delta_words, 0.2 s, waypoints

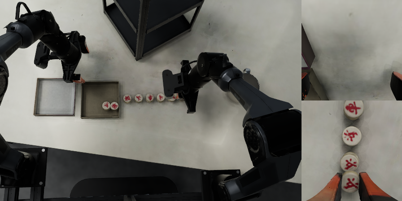R 168 815 260, -18 98 -4, -8 3 100, 24. L -147 828 351, 32 95 -2, 6 0 100, 100. Camera 858, 9 96 28, 100 -9 0

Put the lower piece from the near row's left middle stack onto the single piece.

R right 14 down 4 near 1 tipaway 0 close 11
